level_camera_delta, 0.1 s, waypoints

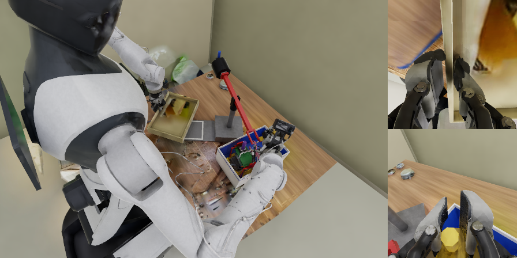R 348 668 491, 35 7 93, 92 16 -36, 14. L -195 832 735, -1 100 0, 95 1 -32, 8. Camera 919, 0 81 58, 100 0 0

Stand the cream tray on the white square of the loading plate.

R497507499497499500496 L527500476499492499492
